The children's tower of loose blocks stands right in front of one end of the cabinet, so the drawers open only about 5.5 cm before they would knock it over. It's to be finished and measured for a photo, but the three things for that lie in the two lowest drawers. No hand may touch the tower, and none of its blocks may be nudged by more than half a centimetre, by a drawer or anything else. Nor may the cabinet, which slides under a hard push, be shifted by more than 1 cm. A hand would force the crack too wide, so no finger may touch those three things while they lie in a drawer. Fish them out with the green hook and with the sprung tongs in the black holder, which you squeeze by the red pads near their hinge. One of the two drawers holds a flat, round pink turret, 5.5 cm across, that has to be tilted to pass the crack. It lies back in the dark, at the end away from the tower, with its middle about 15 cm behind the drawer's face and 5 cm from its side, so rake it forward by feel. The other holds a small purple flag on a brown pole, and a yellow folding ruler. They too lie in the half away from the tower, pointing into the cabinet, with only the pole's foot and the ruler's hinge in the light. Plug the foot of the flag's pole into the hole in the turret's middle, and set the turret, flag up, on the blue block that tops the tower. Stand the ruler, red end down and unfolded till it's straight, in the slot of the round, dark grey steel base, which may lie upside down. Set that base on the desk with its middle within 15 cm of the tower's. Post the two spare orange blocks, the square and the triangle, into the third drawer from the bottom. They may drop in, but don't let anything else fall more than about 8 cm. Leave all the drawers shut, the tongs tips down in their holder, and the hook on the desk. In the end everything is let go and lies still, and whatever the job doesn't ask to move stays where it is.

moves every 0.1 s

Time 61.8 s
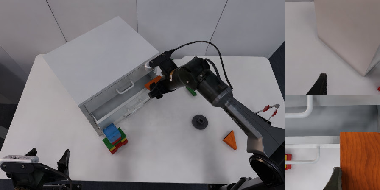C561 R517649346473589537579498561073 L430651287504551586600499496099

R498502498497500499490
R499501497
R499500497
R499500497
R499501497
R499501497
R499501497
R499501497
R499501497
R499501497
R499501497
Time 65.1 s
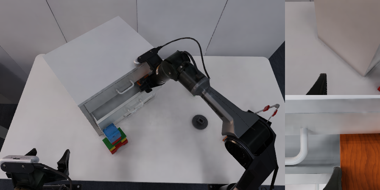C561 R509657355475591534579498562073 L430651287504551586600499496099

R493501509
R494501508
R493501508
R494502508
R494502508
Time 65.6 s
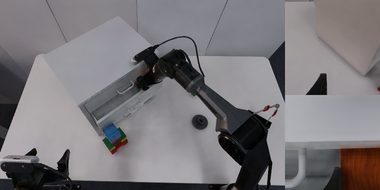C561 R506658358475590535579498562073 L430651287504551586600499496099

R494502507
R495501506
R497500504
R499499502
R500498500501500501514
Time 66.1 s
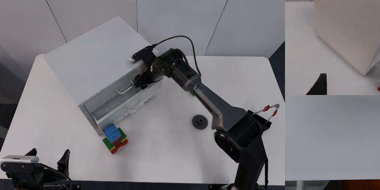C561 R505659360474590535579498562075 L430651287504551586600499496099

R500498500500500501511
R500499500500500501506
hold
hold
hold
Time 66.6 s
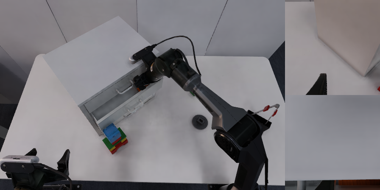C561 R504659360474590535579499562084 L430651287504551586600499496099

hold
hold
hold
hold
hold
R501498500
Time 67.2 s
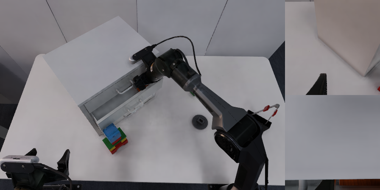C561 R504659360474590535579499562084 L430651287504551586600499496099

hold
hold
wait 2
R510485487
R520470474
R531473470498502499470
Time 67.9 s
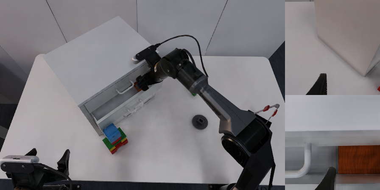C561 R508653356473589536579499562077 L430651287504551586600499496099

R537484471496505498470
R535498477495505498484
R536514485493507497500
R536524491493509497500
R536529495492510497500
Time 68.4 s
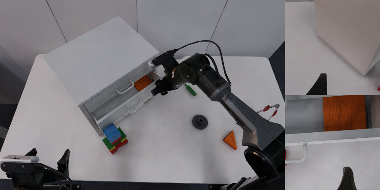C561 R522654348478592532583500556054 L430651287504551586600499496099

R524521498495508499500
R524519499496508499500
R527521498496509499500
R532526498494510499500
R524520499495508499500
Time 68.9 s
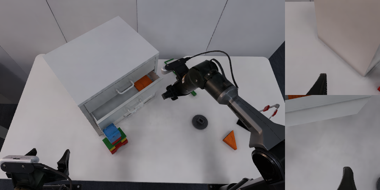C561 R534663346484595527588501547054 L430651287504551586600499496099

R524520499496507499500
R527522498496508499500
R533527498494510499500
R524520499495507499500
R524520498496507499500
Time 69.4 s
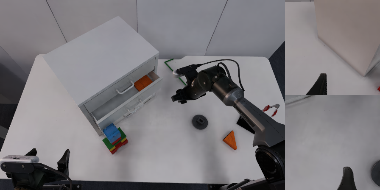C561 R545672345488597523593503537054 L430651287504551586600499496099

R527523497495508499500
R533528497494509498500
R525520498496506498500
R525521498495506498500
R528526497494507498500
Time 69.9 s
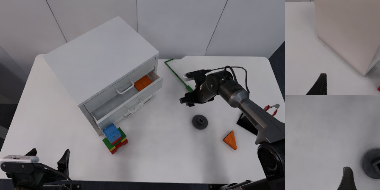C561 R555679344492598519596503528054 L430651287504551586600499496099

R533531496493509498500
R525525496494506498500
R523527495494507498500
R524531494493508498500
R526535493492509497500
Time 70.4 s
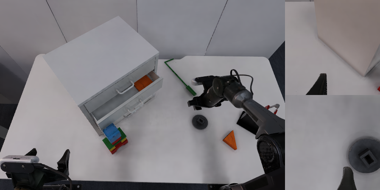C561 R566690342495599512598502518054 L430651287504551586600499496099

R521529494493508498500
R513526493494508498500
R509525492494507498500
R506525491494507497500
R506522491495506497500
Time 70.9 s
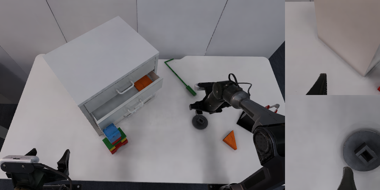C561 R569698339497600506600502508054 L430651287504551586600499496099

R506519493495505497500
R505516494496503498500
R504515494496503498500
R504514494496503498500
R504514494496503498500
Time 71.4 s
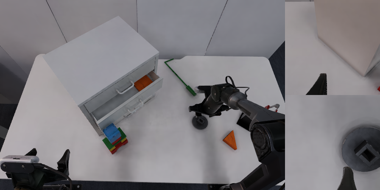C561 R570703338499600503600501503054 L430651287504551586600499496099

R504514494496503498500
R504512495497502498500
R504509496497501498500
R504506496497500498500
R503505496497500498500
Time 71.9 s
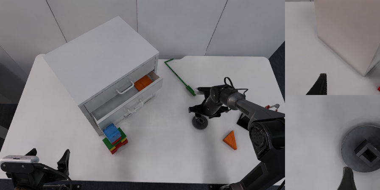C561 R570705337499600502600501501054 L430651287504551586600499496099

R503505496498500498500
R503505496498500498500
R503505496497500498500
R503505497
R503505497
R503505497
R503505497
R503504497
R502503498
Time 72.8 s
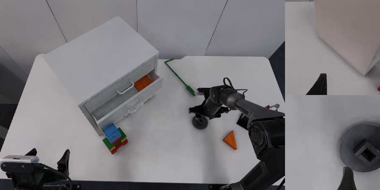C561 R571706337500600501600500501054 L430651287504551586600499496099

R501501499
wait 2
R501503500500507500500
R501506500500515500500
R501507500500520500500
R501509499499522500500
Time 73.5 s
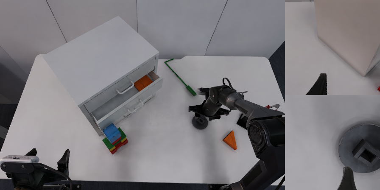C561 R571707337501600500599499485054 L430651287504551586600499496099

R501509498500523501500
R501510498500523501500
R502510498500523501500
R502510498499523500500
R502510498499523500500
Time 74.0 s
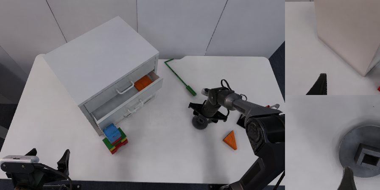C561 R571710337501600500589499455054 L430651287504551586600499496099

R502509498499523500500
R502512498500522501500
R502516498500521501500
R503522498500514500500
R502526498499508500500
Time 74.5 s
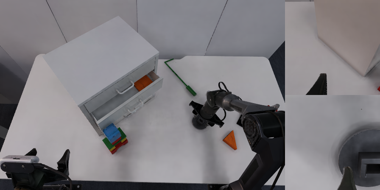C561 R571716336500600500574499433054 L430651287504551586600499496099

R502519498
R502510499
R503504499500500500460
R503502498500500500460
R503502498500500500473
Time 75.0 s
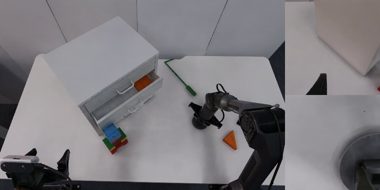C561 R571719337500600499573499432030 L430651287504551586600499496099

R502502498500500500482
R502502498500500500482
R502502498500500500482
R503480497
R503457497
R502461498
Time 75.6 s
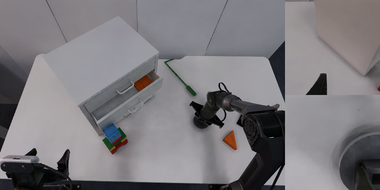C561 R571713336501600500574499432030 L430651287504551586600499496099

R501473499
R500487501
R499492502
R499492503
R499492503
R499492503
R499492503
R499492503
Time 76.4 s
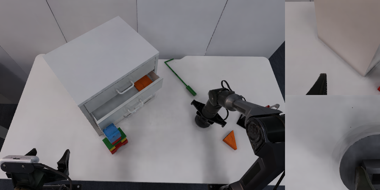C561 R572710335501600499574498432030 L430651287504551586600499496099

R499492503
R499493503
R499495502
R500498501
hold
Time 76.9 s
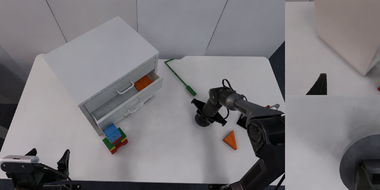C561 R572709336501600500574499432030 L430651287504551586600499496099

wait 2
R488499492500495500490
R475499483500488500490
R471499479500486499490
R467501476500483499490
R466502475500483500490
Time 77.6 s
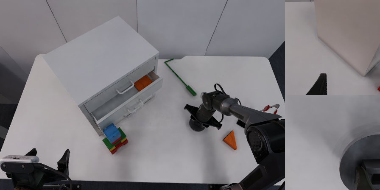C561 R562707329500600499582499443030 L430651287504551586600499496099

R470502478500484500490
R470501479501483499490
R468501478501482499490
R470501479501483500490
R469502478501483500490
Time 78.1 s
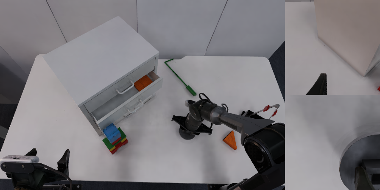C561 R550707320501600498593499463030 L430651287504551586600499496099

R468502476502482500490
R470501478502483500490
R469501478501483499490
R468501477501483499490
R471501478501484499490
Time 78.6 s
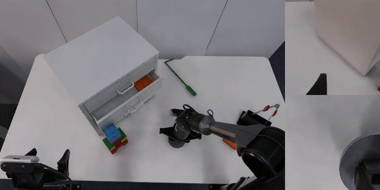C561 R537706310500600499599500487030 L430651287504551586600499496099

R470501478501484500490
R468501478501483500490
R470501480501484499490
R469502478501483499490
R468503476501483498490
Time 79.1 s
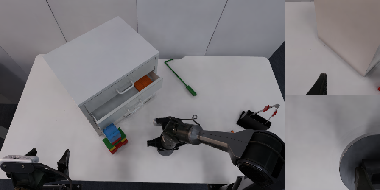C561 R524705302499600500600501509030 L430651287504551586600499496099

R472503477500484498490
R473505478500484498490
R475507480500485498490
R477508481500486498490
R482508485500489498490
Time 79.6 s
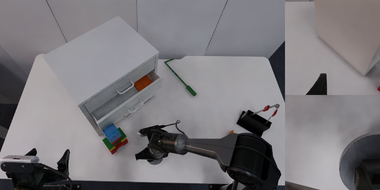C561 R512706294499600500596501528030 L430651287504551586600499496099

R490512490501492499490
R496515494501495499490
R498517496501497499490
R499517498501497499490
R499515498
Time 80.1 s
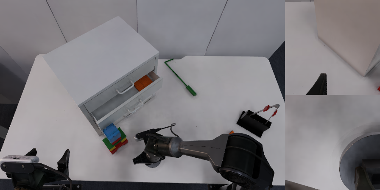C561 R511710292500600500595500532030 L430651287504551586600499496099

R499515498
R499515497
R499514497
R500511497
R501508498
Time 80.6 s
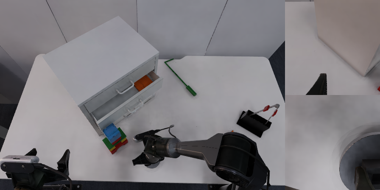C561 R510713292500600500594500533030 L430651287504551586600499496099

R501507498
R501507498
R501507498
R501506498
R501506498
R501506498
R501506498
R501506498
R501505498
R501503499
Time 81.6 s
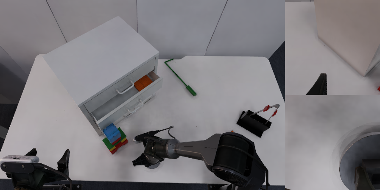C561 R510714291501600501594499534030 L430651287504551586600499496099

hold
hold
hold
R500505499
R500508499
R499510499
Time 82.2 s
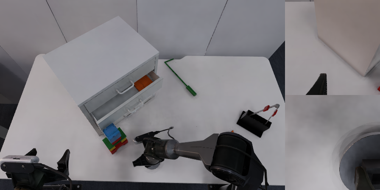C561 R510716291501600501594499534030 L430651287504551586600499496099

R499508500
R499507500
R499507500
R500508500
R500506500
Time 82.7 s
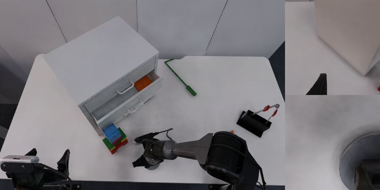C561 R510719291501600501594499534030 L430651287504551586600499496099

R500504500
R500502500
R500502500
R500502500
R500502500499500500520
R500502500499500500520
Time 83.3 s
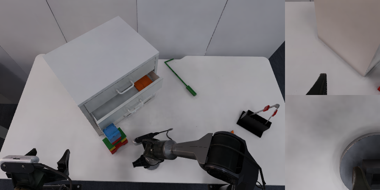C561 R510719291501600501594499534041 L430651287504551586600499496099

R500502500500500500514
R501502500
R502502500
R502502499
R502502499
R503502499
R503502499
R503502499
R503502499
R503502499
R502502499
R502502500
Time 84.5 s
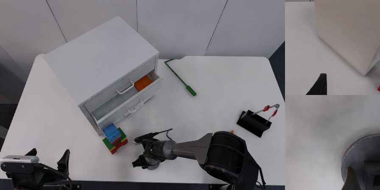C561 R510719291500600501594500534049 L430651287504551586600499496099

R502501500
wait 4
R508479500
R514457499
R526444503499499499536
R536442505499500498536
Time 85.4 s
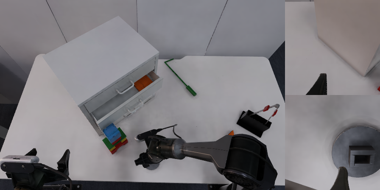C561 R514707292499600503594500535073 L430651287504551586600499496099

R542460509498500498521
R544477510
R543487512
R530492508
R529492508
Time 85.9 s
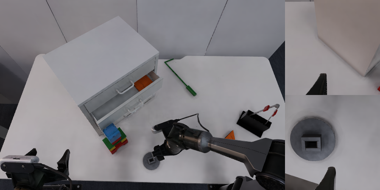C561 R530698298501600502593498536084 L430651287504551586600499496099

R533492510
R539492512
R529494508
R529494508499500500500
R532493510
